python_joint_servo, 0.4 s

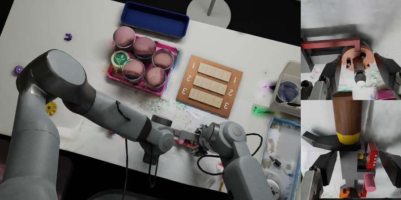R joints -59 72 -3 86 129 30 67, 325 -66 19, 2 26 -97, -100 6 0, 63. L joints -1 -73 101 -88 45 11 47, 341 55 23, 27 -2 -96, 8 100 0, 47. Camera 142 42 1317, 22 6 -97, 26 -97 0
right.servo_j([-1.033, 1.260, -0.059, 1.496, 2.250, 0.517, 1.166])
right.gripper.move(0.063)
left.servo_j([-0.016, -1.275, 1.761, -1.535, 0.792, 0.189, 0.826])
left.gripper.move(0.047)

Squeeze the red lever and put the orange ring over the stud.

right.gripper.move(0.064)
left.servo_j([-0.015, -1.277, 1.764, -1.538, 0.798, 0.200, 0.828])
left.gripper.move(0.061)
